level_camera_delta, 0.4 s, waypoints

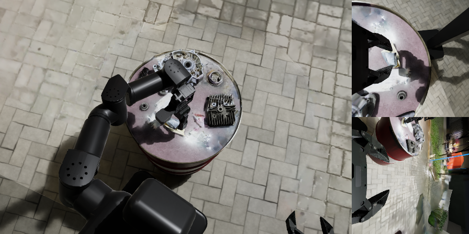R 482 1111 -54, 18 58 80, 98 0 -22, 95. L -9 1282 323, -16 96 -22, -68 6 73, 55. Camera 1320, 0 96 27, 100 0 0

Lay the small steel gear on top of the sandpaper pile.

L499484500500500500501
